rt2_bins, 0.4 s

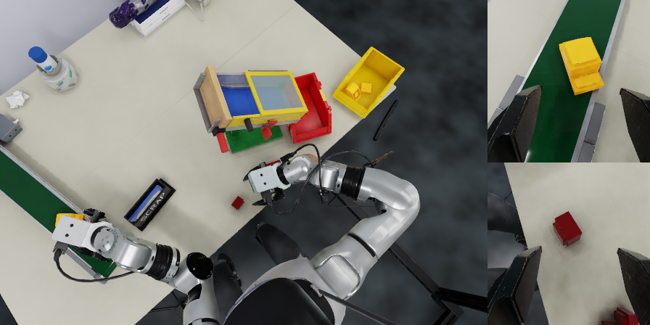R 229 -127 71, 23 71 -67, 96 -27 4, 61. L 397 248 110, 68 48 -55, 57 -82 0, 61. Camera 136 -33 823, 21 -16 -96, -60 -80 0

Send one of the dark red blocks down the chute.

0 128 137 124 110 137 158 61 128 128 128 128 128 128 63
